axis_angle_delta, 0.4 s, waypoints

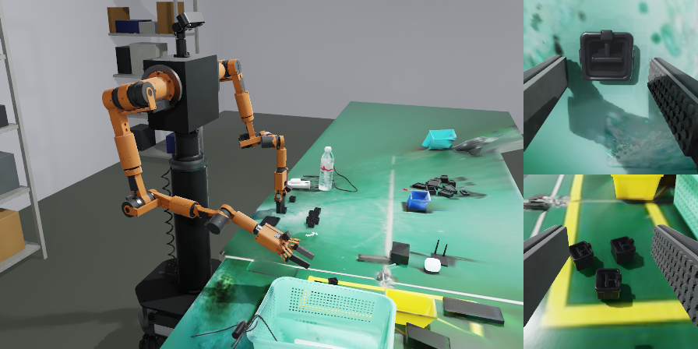R 623 -343 105, 91 -1 -41, 0 -100 1, 55. L 352 210 18, 1 0 -100, 0 -100 0, 55. Camera 935 -1682 909, -32 88 -34, 94 34 0

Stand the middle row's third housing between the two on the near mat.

right position: 0.0 0.1 -0.3; rotation: 0.01 0.99 -0.17 0.4; gripper: 5.6
left position: 0.0 0.1 2.4; rotation: -0.60 0.17 0.78 0.4; gripper: 5.6
